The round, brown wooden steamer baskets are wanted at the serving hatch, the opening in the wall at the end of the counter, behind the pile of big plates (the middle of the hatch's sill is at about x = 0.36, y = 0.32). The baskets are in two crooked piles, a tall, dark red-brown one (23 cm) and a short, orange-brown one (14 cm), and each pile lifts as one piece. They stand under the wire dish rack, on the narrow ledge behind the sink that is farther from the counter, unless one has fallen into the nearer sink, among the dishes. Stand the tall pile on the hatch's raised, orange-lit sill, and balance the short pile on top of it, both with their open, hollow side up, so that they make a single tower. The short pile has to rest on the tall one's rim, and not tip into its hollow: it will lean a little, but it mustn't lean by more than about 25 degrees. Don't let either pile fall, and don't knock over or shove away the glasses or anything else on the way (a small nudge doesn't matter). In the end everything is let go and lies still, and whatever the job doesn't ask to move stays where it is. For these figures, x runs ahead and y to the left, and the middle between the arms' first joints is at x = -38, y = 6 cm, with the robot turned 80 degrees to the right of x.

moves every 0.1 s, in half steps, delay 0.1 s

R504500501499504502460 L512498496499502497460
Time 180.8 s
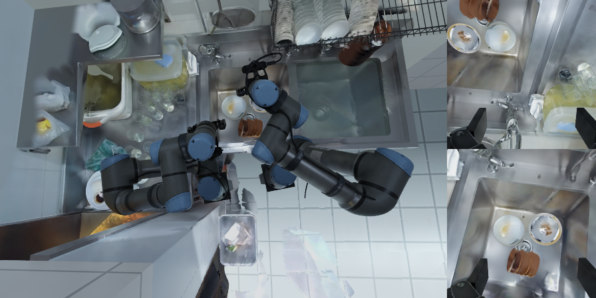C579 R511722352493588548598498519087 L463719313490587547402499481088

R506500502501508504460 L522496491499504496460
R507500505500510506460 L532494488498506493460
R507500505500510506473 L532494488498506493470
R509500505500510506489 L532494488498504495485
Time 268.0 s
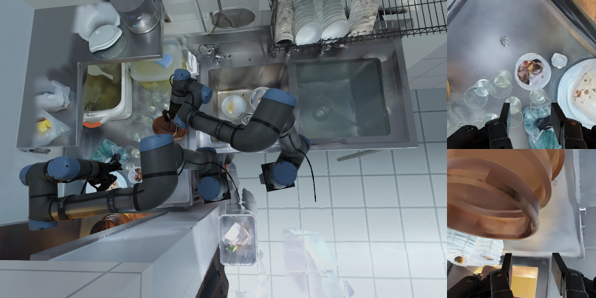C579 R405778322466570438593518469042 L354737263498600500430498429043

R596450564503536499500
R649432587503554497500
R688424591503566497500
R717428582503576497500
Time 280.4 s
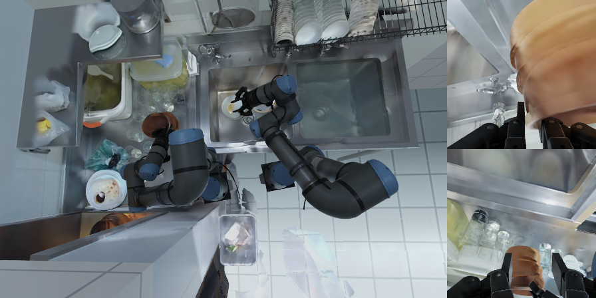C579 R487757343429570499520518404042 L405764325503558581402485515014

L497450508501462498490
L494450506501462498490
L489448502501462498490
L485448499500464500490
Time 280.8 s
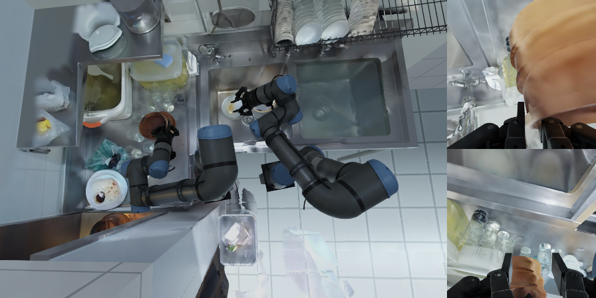C579 R487757343429570499520518404042 L404755327484558580401486491014

L476446489498464499490
L471444485498464499490
L462442476500462500490
L457442472500462500490
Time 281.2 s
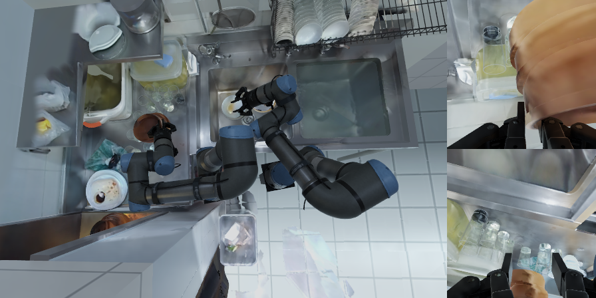C579 R487757343429570499520518404042 L400745325466559574406486468014

L450446463500466500490
L448448462500468500490
L445450457500472500490
L445450459500472500490
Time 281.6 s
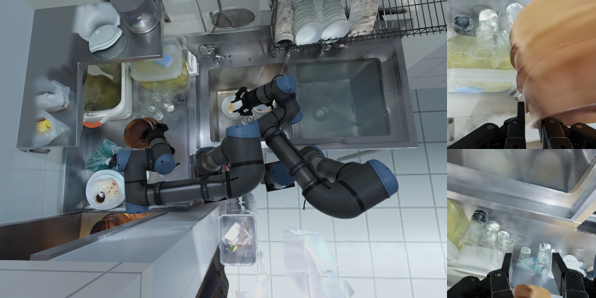C579 R487757343429570499520518404042 L391735318452559565415486449014

L443452456500474500490
L445454457500474500490
L443454456500474500490
L445454457500472500490
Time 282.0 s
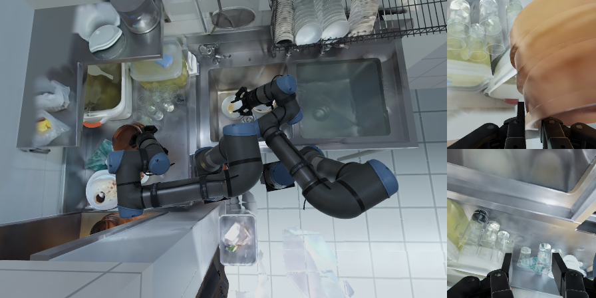C579 R487757343429570499520518404042 L381726311441559556425486436014

L445454457500472500490
L445454457500474500490
L443454456500474500490
L445454457500474500490
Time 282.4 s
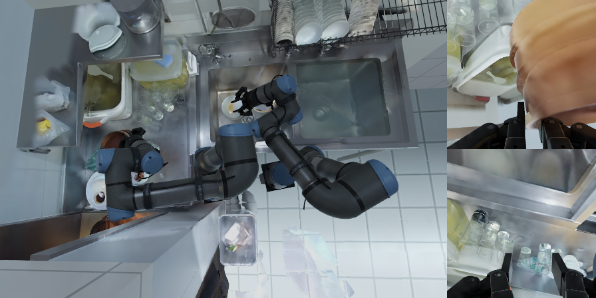C579 R487757343429570499520518404042 L371718303433559545437486424014

L445452457500472500490
L445452457500474500490
L445452457500474500490
L445454457500474500490
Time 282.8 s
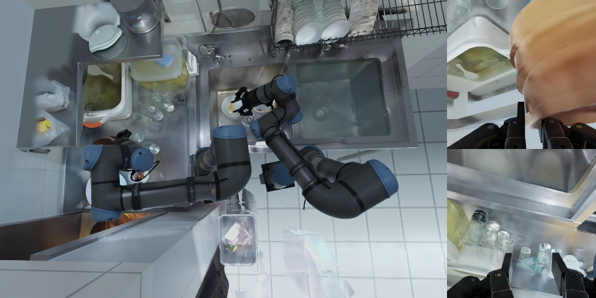C579 R487757343429570499520518404042 L361709295426559533450487414014

L445454459500472500490
L445454457500472500490
L445452457500474500490
L445452457500474500490
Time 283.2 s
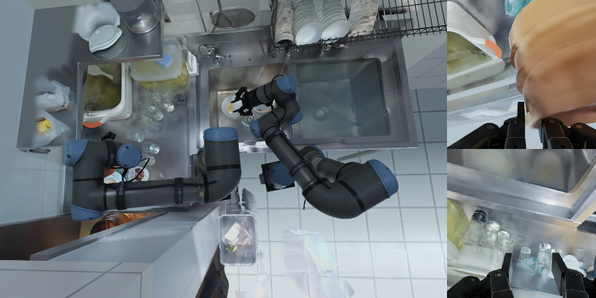C579 R487757343429570499520518404042 L351701287422559520466487407014

L445452457500474500490
L445454457500474500490
L465470473500484500490
L484488490500492500490
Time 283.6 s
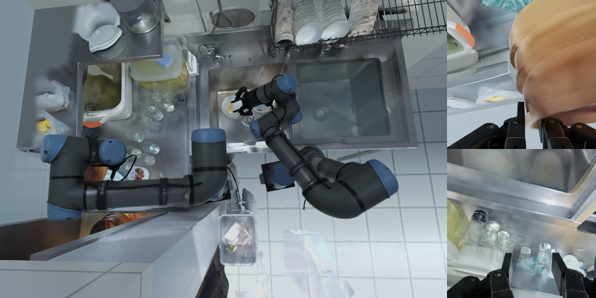C579 R487757343429570499520518404042 L342692280419559508481487403014

hold
hold
hold
hold
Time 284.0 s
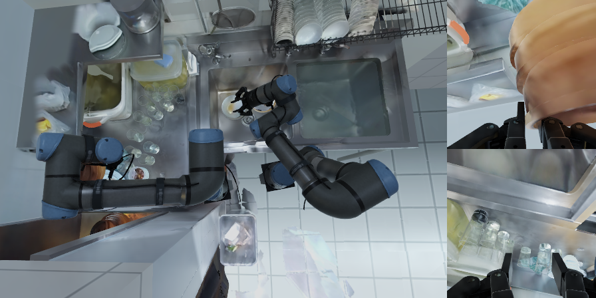C579 R487757343429570499520518404042 L341692279419559506483487402014

L494502492500496500490
L480510467501484496490
L462522433505468493490
L443534397508450490490
L437542369510438489490
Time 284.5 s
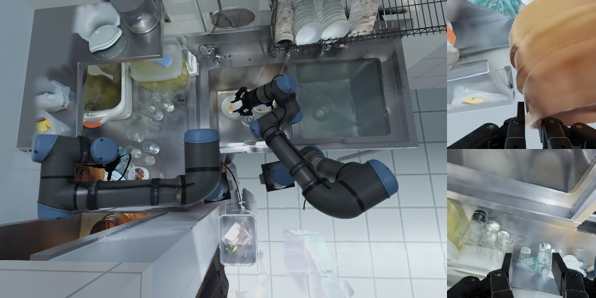C579 R487757343429570499520518404042 L336694272421561497495489401014

L434548347510426491490
L439550332509420493490
L449550322505414498490
L460546322502414501490
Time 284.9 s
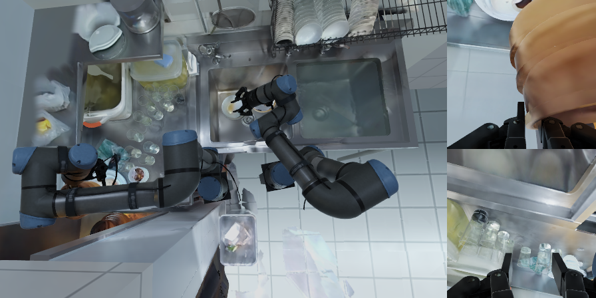C579 R487757343429570499520518404042 L325703244433566466540494408014

L474544329499418504490
L484536343495424507490
L494530362493434508490
L498522387491444507490
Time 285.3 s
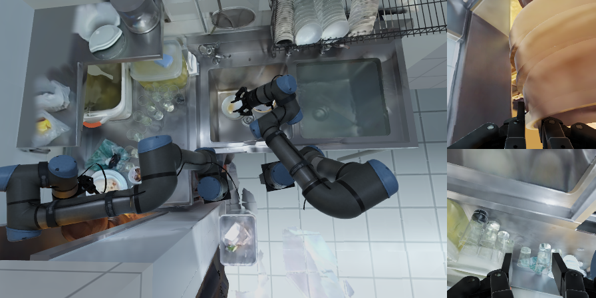C579 R487757343429570499520518404042 L320710214456564437579495439014

L501516415494458506490
L502508448494474504490
L502504477497488503490
L502502494
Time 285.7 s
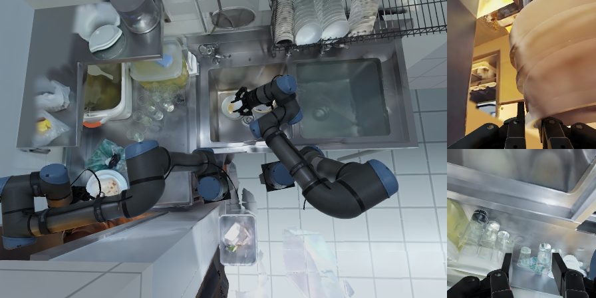C579 R487757343429570499520518404042 L320713200470560425592496460014

hold
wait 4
L500504500
L501506498
L500506500
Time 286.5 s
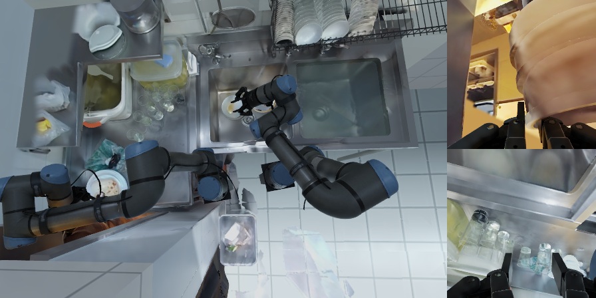C579 R487757343429570499520518404042 L320714200471559425592496461014

hold
L502500501
L501502498
L500504500
